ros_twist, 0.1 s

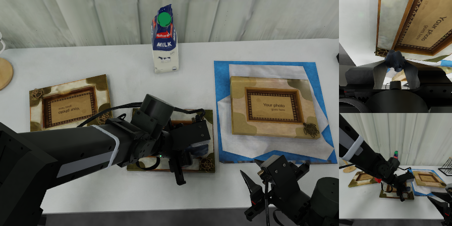R 313 -175 89, 70 53 -47, -61 80 0, 42. L 362 -42 58, 13 -62 -77, 97 22 -2, 28. Camera 152 -5 702, 44 3 -90, 3 -100 -2

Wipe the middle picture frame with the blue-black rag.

right_twist: {linear: {x: 0.000, y: 0.000, z: 0.000}, angular: {x: 0.00, y: 0.00, z: 0.00}}
right_gripper: {position: 0.042}
left_twist: {linear: {x: 0.079, y: 0.096, z: 0.006}, angular: {x: -0.01, y: -0.02, z: 0.04}}
left_gripper: {position: 0.000}
